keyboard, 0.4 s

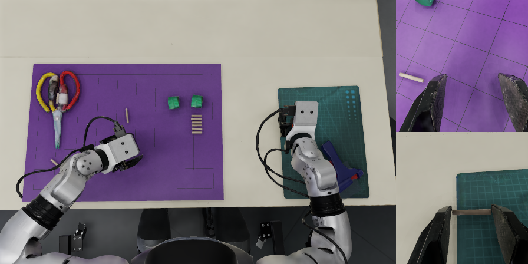R 247 822 203, 0 63 78, 100 0 -1, 36. L -139 818 112, 53 76 37, 41 16 -90, 49. Camera 864, 2 98 18, 100 -2 0

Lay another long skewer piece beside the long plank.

R> a53 f1 s7 i2 x12 L> a33 s8 k2 q6 l1
